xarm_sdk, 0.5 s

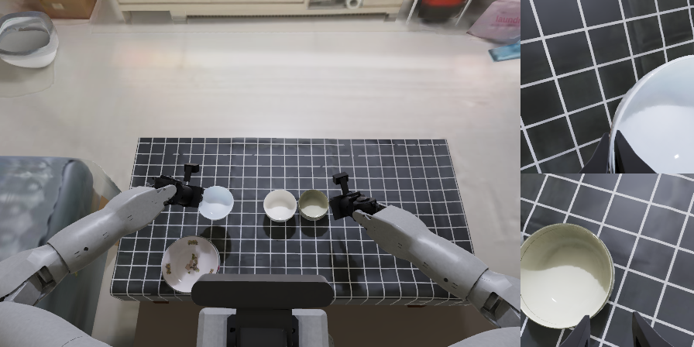R 557 -234 116, 48 25 -84, 34 -94 -8, 29. L 563 220 123, 25 -33 -91, -26 -93 27, 4. Camera 61 -8 1307, 45 2 -89, 1 -100 -2
right.set_servo_cartesian([556.7, -233.8, 115.5, -174.3, -32.2, 17.1])
right.set_gripper_position(271)
left.set_servo_cartesian([563.3, 220.3, 123.1, 163.5, -18.6, -10.0])
left.set_gripper_position(39)

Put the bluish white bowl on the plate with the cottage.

right.set_servo_cartesian([556.6, -233.7, 115.5, -174.3, -32.2, 17.1])
right.set_gripper_position(285)
left.set_servo_cartesian([494.2, 252.9, 133.3, 163.7, -18.6, -9.4])
left.set_gripper_position(0)
